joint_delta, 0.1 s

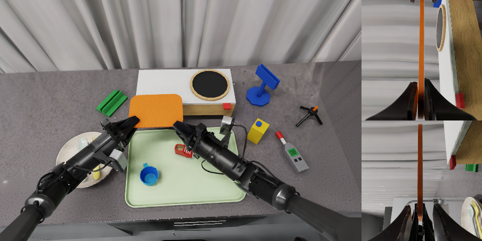R joints 39 80 -39 -19 -39 105, 310 1 192, 65 76 0, 0 0 -100, 21. L joints -3 72 -32 55 -52 47, 331 126 194, 71 -70 0, -1 0 -100, 5. Camera 4 -2 722, 53 0 -85, -2 -100 -1

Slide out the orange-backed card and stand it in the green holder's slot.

R493483518494495506501 L500500500500500500495
